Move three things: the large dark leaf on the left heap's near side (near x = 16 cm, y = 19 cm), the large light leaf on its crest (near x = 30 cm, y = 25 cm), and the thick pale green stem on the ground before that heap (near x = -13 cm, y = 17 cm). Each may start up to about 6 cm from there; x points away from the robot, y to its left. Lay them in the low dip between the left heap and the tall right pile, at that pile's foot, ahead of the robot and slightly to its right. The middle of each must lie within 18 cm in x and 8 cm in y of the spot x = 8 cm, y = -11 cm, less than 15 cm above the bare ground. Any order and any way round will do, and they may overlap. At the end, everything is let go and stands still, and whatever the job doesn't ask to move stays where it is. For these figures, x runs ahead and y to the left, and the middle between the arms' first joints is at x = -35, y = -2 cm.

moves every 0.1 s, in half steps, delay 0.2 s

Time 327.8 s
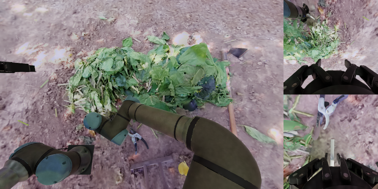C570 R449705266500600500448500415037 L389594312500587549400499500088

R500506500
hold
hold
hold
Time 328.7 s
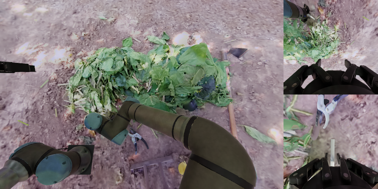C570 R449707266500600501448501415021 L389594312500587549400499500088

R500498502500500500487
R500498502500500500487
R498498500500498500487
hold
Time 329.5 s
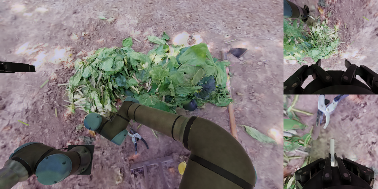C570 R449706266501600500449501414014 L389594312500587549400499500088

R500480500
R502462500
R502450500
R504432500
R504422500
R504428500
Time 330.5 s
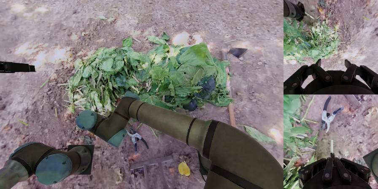C570 R450688266500600500449500414000 L389594312500587549400499500088

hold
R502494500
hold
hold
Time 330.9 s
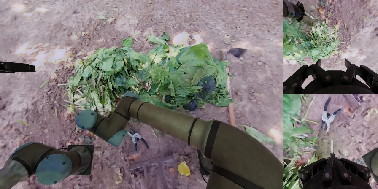C570 R450688266500600500449500414000 L389594312500587549400499500088

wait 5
R500516500500500500536
R498532500500500500536
R498550500500500500536
R500554500498500498524
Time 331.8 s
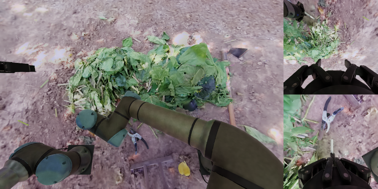C570 R450689266499600500449500414013 L389594312500587549400499500088

R500552498498502498512
R500548498
R498542500
R502540498
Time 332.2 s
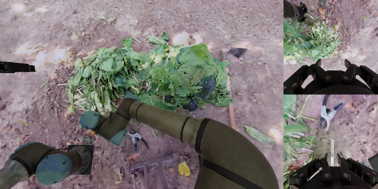C570 R449698266500600500448500415037 L389594312500587549400499500088

R502536498
R502532498
R502526498
R502522498
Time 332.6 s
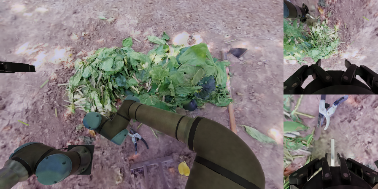C570 R449704267500600500448500415037 L389594312500587549400499500088

R502520498
R502522498
R502516498
R502510498
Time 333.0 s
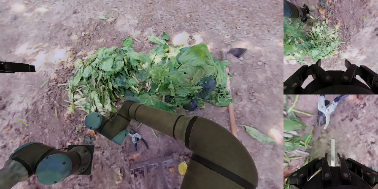C570 R449706267500600500448500415037 L389594312500587549400499500088

R500504498
R502504498
R502504498
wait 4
R500504498
R500506498
R500506500500500500464
R500506500500498500464
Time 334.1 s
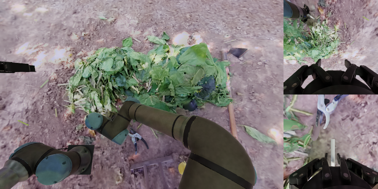C570 R449707266500600500448500415037 L389594312500587549400499500088

R500500500500500500464
R500500500500500500479
R498498502500500500486
R498498502500500500486
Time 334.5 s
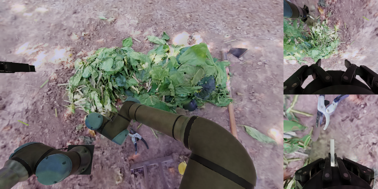C570 R450707266501600500448500415014 L389594312500587549400499500088

R498498502500500500487
hold
hold
hold
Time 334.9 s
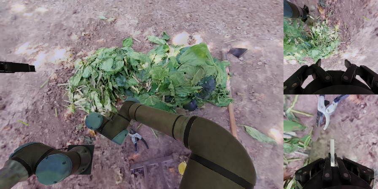C570 R450707266500600500448500415014 L389594312500587549400499500088

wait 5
R500490500
R500480500
R502464500
R502456500
R504438500
R506424500
R506422500
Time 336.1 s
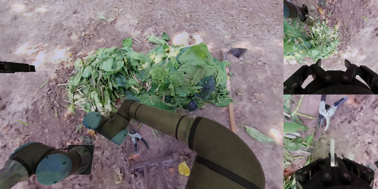C570 R450698266501600499448500415014 L389594312500587549400499500088

R506434500
R502462500
R500482500
hold
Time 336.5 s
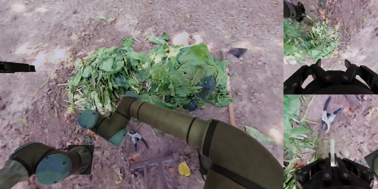C570 R451689266501600499448500415014 L389594312500587549400499500088

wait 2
R524496506500496500490
R547492514500492500490
R588486527500486500490
R608482534502482502490
